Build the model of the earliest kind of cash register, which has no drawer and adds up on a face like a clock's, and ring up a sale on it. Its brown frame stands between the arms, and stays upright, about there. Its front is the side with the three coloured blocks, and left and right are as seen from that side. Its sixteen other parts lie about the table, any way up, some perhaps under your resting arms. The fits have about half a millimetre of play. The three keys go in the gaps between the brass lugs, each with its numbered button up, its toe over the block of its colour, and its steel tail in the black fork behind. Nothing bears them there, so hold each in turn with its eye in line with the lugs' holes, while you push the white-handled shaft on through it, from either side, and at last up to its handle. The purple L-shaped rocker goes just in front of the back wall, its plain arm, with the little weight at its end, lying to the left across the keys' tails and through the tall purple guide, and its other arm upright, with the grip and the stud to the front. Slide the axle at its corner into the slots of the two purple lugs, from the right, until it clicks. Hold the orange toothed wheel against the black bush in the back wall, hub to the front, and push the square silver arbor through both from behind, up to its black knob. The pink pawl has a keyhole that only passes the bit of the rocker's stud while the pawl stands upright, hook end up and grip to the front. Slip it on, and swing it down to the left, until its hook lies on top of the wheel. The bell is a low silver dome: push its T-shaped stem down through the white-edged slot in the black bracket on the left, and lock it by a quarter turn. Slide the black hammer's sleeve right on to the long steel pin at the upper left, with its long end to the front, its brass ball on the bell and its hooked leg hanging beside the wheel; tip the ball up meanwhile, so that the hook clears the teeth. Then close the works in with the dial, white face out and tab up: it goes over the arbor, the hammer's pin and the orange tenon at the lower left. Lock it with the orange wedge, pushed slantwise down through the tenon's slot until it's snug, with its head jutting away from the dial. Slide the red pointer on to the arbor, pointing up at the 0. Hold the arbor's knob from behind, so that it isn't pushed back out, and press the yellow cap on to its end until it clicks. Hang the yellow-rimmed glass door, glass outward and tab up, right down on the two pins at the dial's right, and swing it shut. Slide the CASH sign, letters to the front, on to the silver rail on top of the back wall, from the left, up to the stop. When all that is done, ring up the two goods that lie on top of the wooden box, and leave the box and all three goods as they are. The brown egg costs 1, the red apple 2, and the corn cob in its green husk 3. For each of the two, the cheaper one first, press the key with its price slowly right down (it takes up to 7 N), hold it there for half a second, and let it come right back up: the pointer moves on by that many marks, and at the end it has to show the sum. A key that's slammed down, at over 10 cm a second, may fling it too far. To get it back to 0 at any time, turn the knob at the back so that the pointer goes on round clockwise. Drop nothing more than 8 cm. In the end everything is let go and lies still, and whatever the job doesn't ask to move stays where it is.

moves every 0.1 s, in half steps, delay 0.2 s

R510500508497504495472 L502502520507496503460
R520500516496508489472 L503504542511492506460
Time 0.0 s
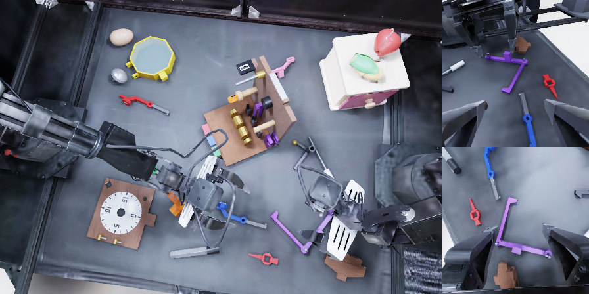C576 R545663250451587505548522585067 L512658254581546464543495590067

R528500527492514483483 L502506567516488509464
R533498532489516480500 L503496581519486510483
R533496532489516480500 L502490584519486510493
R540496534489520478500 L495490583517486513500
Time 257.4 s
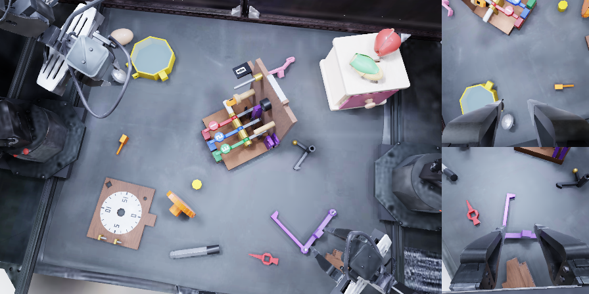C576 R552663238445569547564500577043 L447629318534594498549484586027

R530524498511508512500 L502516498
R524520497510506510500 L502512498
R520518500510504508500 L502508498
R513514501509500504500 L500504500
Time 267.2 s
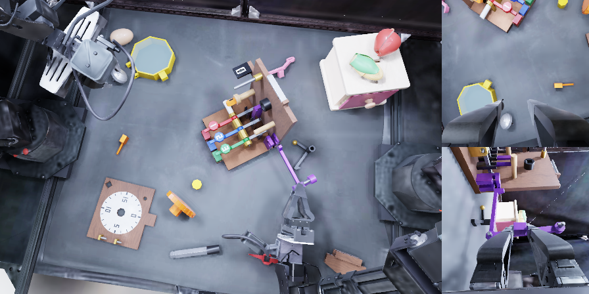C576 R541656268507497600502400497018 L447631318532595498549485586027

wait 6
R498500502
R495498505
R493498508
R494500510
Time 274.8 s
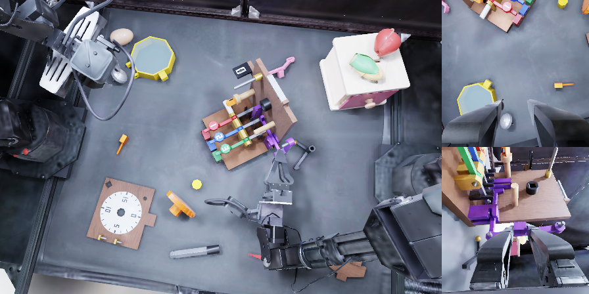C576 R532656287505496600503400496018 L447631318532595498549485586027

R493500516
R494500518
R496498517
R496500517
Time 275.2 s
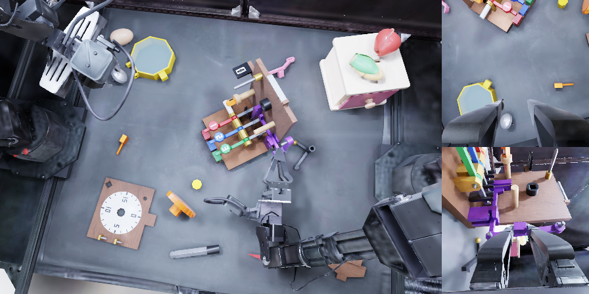C576 R531655288505496600503400496018 L447631318532595498549485586027

R496500517
R494500518
R495500515
R499500513
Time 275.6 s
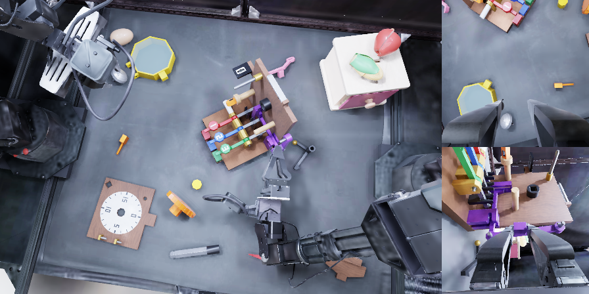C576 R530656289505496600503400496018 L447631318532595498549485586027

R498500511
R498500511
R498500509
R498500509
R500500508
R501498506
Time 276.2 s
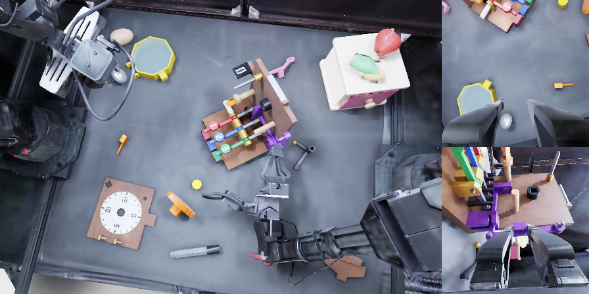C576 R530656290505496600503400496018 L447631318532595498549485586027

R501500504
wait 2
R497500507
R494498511502498500490
R497500513
R497500507
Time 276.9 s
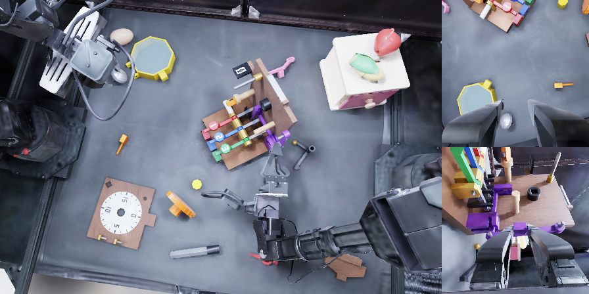C576 R529656291505496600503400496018 L447631318532595498549485586027

hold
R498502502
R497500505
R495500507
R495500507
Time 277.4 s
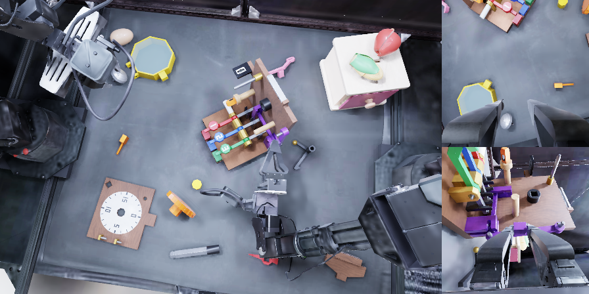C576 R529655292504496600503400496018 L447631318532595498549485586027

R496500509
R498502509
R498502509
R496502509
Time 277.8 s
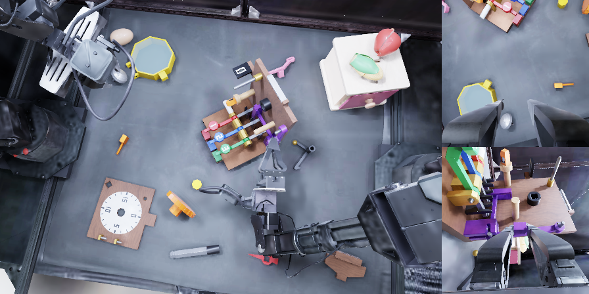C576 R528655294504496600503400496018 L447631318532595498549485586027

R500500508
R499500506
R501498506
R499500504
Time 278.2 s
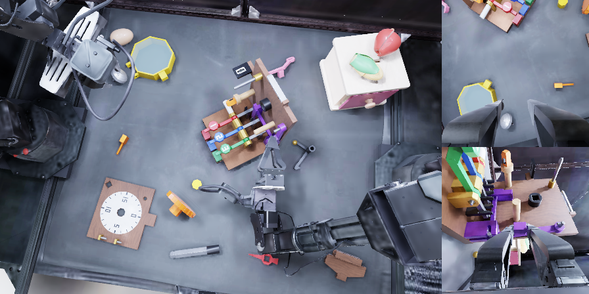C576 R528656295503496600503400496018 L447631318532595498549485586027

R501500504
R499498504
hold
R501500504
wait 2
R499500506
R499500513
R498500511
R498500511
R497500515500502502490
R499500515
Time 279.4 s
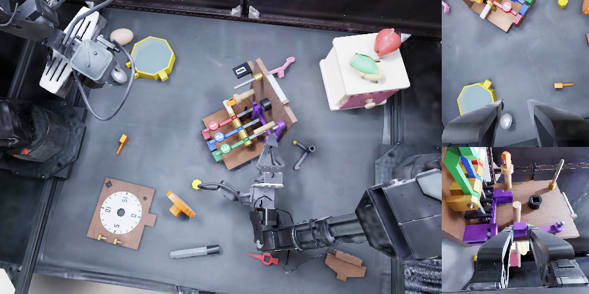C576 R527656296503496600502400496018 L447631318532595498549485586027

R500500508
R503500505
R501500506
R503500505
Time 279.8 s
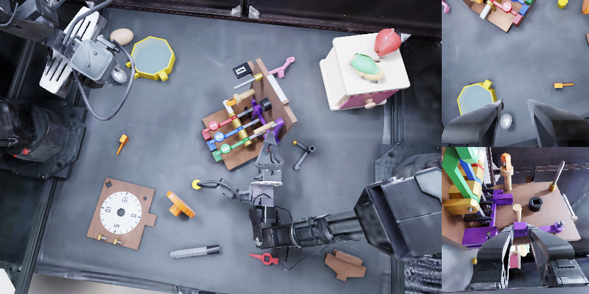C576 R527656297503495600503400495018 L447631318532595498549485586027

R501500504
R501498504
R501498504
R501500504
hold
R500500502
R500500500
R500498500500500500517
R500498500500500500517
R499500496500498500512
R499504484
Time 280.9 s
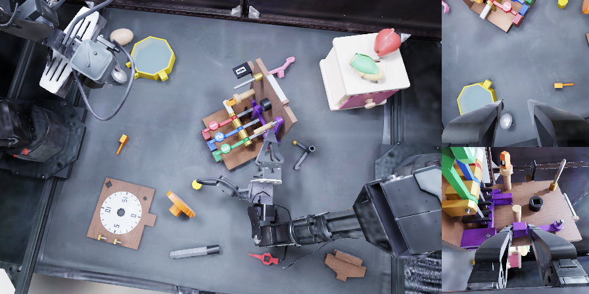C576 R527655299505495600503400494026 L447631318532595498549485586027

R501504484
R501504484
R501504484
R499504486
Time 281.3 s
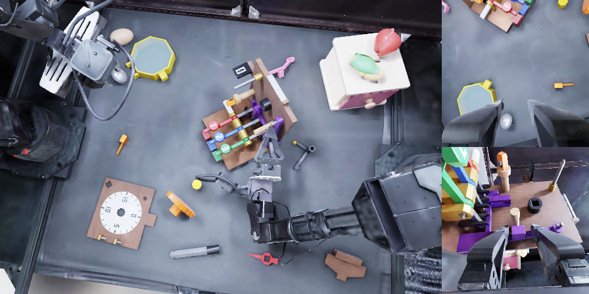C576 R527655299505494600504400494033 L447631318532595498549485586027

R498502492
R497500497
hold
R497498497
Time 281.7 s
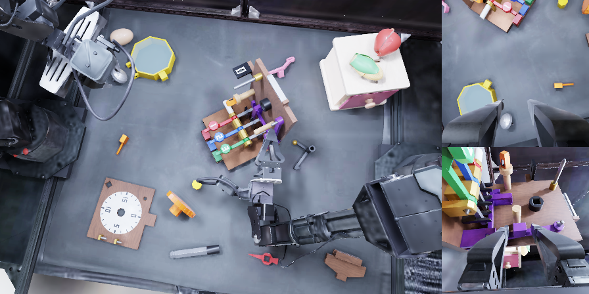C576 R527655298505495600503400495033 L447631318532595498549485586027

R497498497
hold
hold
hold
hold
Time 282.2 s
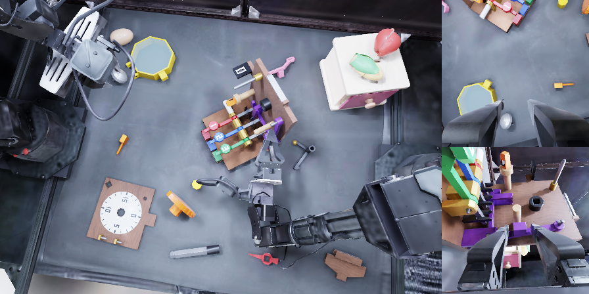C576 R527655298504495600503400495033 L447631318532595498549485586027

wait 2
R499500488
R499500476
R497500460501496496500
R491498449500492492500
R486494454499484484500
R480490463499478476500
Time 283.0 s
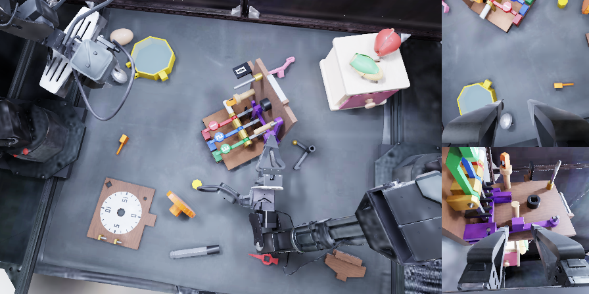C576 R527655293502495600501400495033 L447631318532595498549485586027

R477484470498472474500
R478478476500470471500
R476478476498470472511
R478480476498470472511
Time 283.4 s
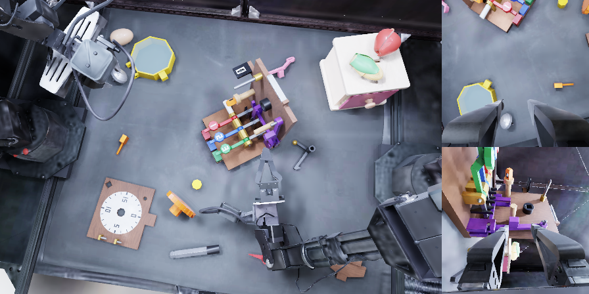C576 R523654287487496599487401495033 L447631318532595498549485586027

R476480474498468472507
R476480474500468469500
R478480474500468469500
R478480476500470469500
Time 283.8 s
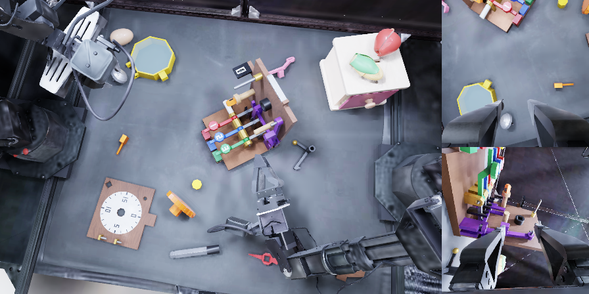C576 R519650282468501595469405491044 L447631318532595498549485586027

R478480476498470472500
R478482474498470472500
R478482474498468470500
R478484474500468469500
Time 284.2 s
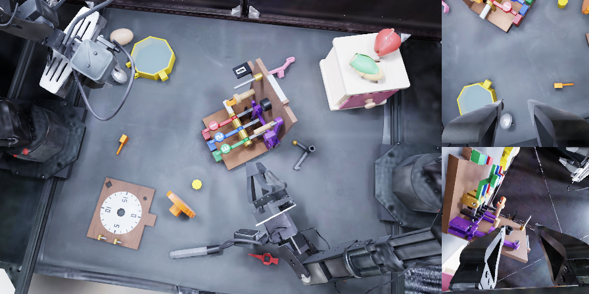C576 R516647278452510587453413484044 L447631318532595498549485586027

R478484474498468470500
R478484472498470470500
R478484472498470470500
R478484474500470469500
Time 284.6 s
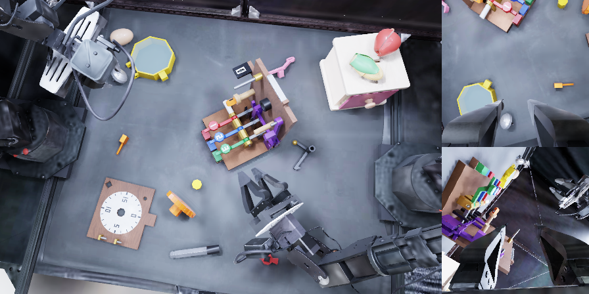C576 R512644273439521576441423474044 L447631318532595498549485586027

R479486478498470470500
R479486480498470470500
R478488484498472470500
R478486482498474470500
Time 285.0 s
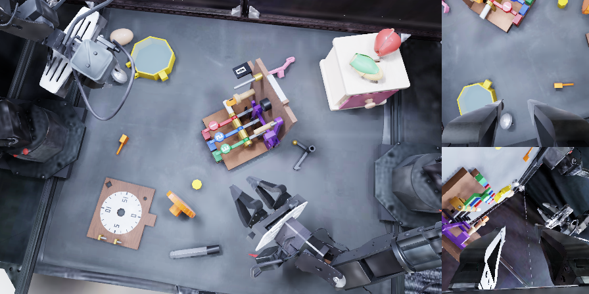C576 R508641267430534562434436461044 L447631318532595498549485586027

R482488492496484482500
R485490497494494493500
R489494504
R491496504
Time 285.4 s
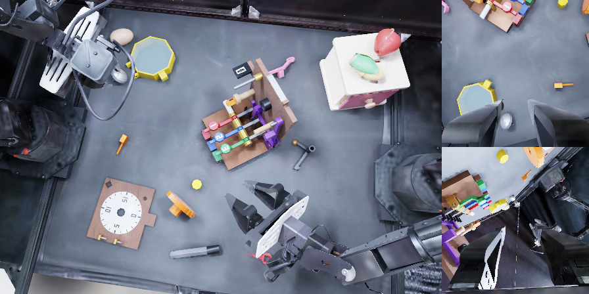C576 R507639264428546552431447451044 L447631318532595498549485586027

R489494504
R489494504
R493498504
R496500501
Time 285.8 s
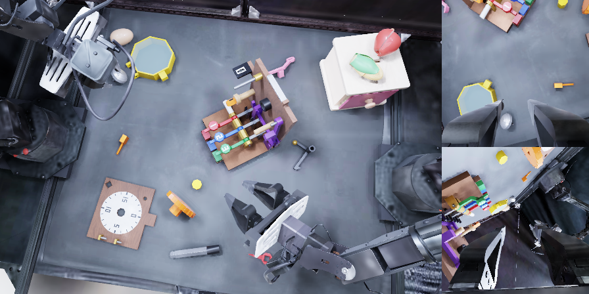C576 R506639264428546551431446451044 L447631318532595498549485586027

hold
hold
hold
hold
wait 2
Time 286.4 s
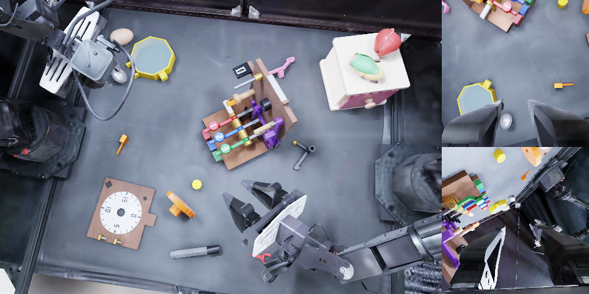C576 R506638264428546551431446452044 L447631318532595498549485586027

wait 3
R494494491500490490500
R486488483499478478500
R480480476498472472500
R480474476494472473500
R482474475492472473500
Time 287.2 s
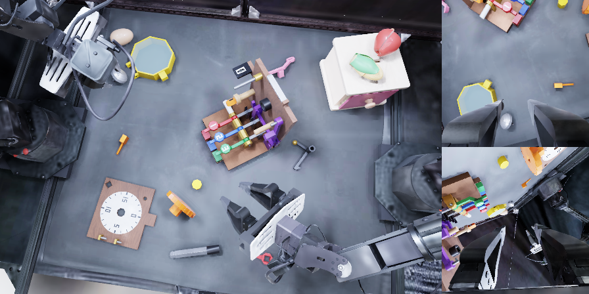C576 R504639262429553546430455445044 L447631318532595498549485586027

R482474473492472473500
R483474471492472473500
R481472471492474473500
R482478475494476473500
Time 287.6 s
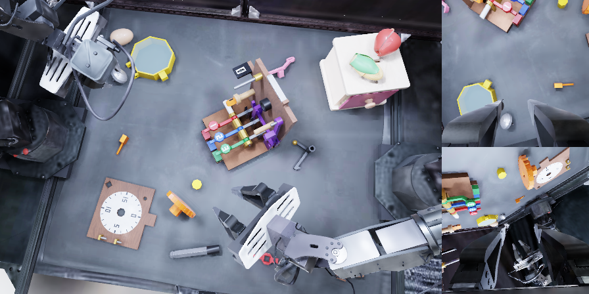C576 R501636258434567533434469431044 L447631318532595498549485586027

R483488477498478470500
R486502474500476469500
R489512470498472470500
R492522463498468474500
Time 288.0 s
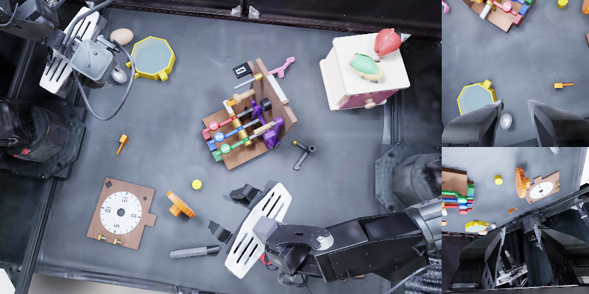C576 R497633254443579523442481421044 L447631318532595498549485586027

R493530460497466476500
R497540458497464478500
R499546457500462480500
R503560458500464482500
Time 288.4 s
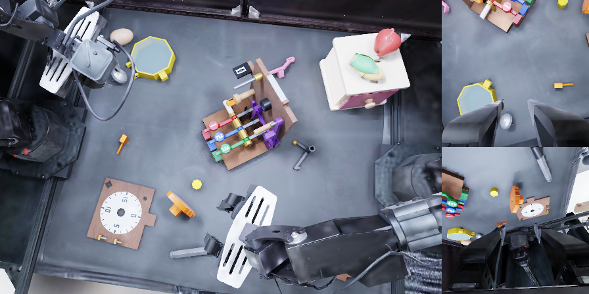C576 R496637248453587512458490410044 L447631318532595498549485586027

R505566458501464484500
R506546470500476490500
R506550472502476489500
R509560467504472489500
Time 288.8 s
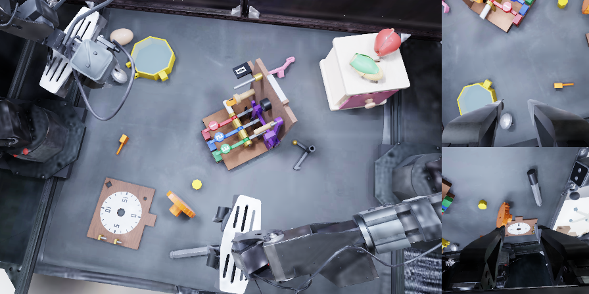C576 R496647242461592504478495403044 L447631318532595498549485586027

R512556469502476489500
R514552468502478489500
R514550468502478489500
R514548470502478491500
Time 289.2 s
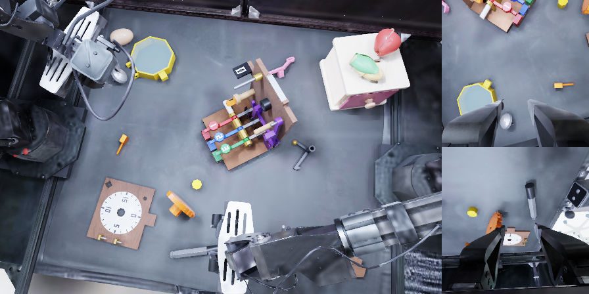C576 R495656239466594501492498400044 L447631318532595498549485586027

R513538475503482493500
R511530477503486493500
R514526479501488494500
R510518479501490496500
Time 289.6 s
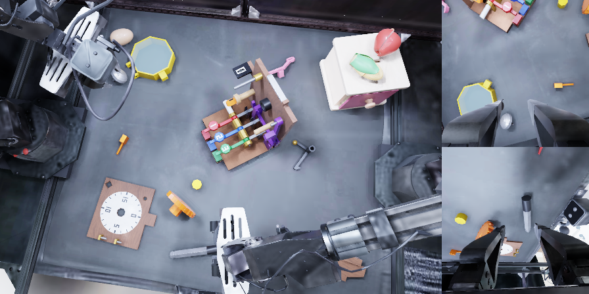C576 R496663236470596499503500400044 L447631318532595498549485586027

R508514480499490496500
R506510480500490498500
R504510483500492498500
R506508480500492498500
